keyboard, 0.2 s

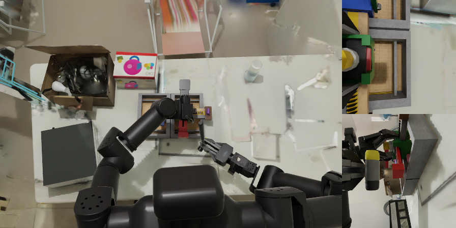R 125 1136 267, -80 20 57, -59 -5 -80, 11. L 41 1224 439, 0 97 26, 100 0 -2, 76. Camera 1308, -1 94 33, 100 1 0

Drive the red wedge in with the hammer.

R> a19 f9 s5 i1 q8 l1 x11 L> x41
